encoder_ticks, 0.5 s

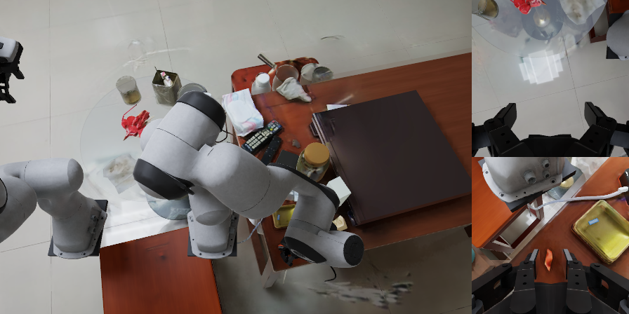R joints -79 -17 -44 -157 -9 118 147, -130 -480 135, 25 35 -90, 82 -57 1, 30. L joints 8 -46 10 -147 9 102 59, 292 359 370, 0 2 -100, -100 1 0, 85. Camera -391 -327 1260, 45 1 -89, 0 -100 0
1154,1857,1550,264,1941,3396,3726,30,2137,1519,2165,372,2146,3206,2719,85

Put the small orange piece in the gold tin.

1153,1887,1539,255,1950,3445,3728,30,2137,1519,2165,372,2146,3206,2719,85
